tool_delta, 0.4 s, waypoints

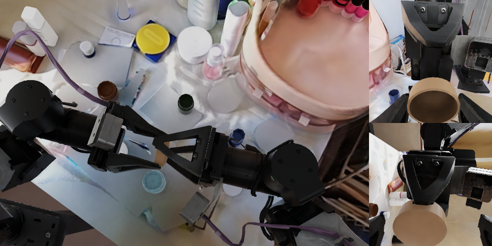R -30 490 87, -97 1 24, -1 -100 2, 90. L -43 497 88, 97 4 -25, -25 -6 -97, 44. Camera 704, 0 97 26, 100 0 0

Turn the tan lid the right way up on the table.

R501498499500500500500 L511497499502504505456
